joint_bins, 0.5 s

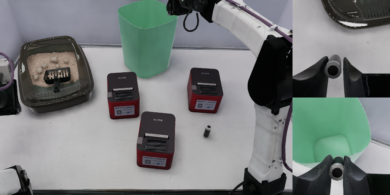R joints 21 111 109 -16 -2 0, 542 -98 323, 88 36 -30, 37 -93 -1, 18. L joints 25 60 35 -20 16 14, 269 393 117, 73 6 -68, 8 -100 1, 18. Camera -243 3 699, 69 -2 -72, -1 -100 2

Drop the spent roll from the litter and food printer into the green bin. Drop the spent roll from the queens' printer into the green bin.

132 167 161 148 128 126 0 99 131 155 117 115 109 0
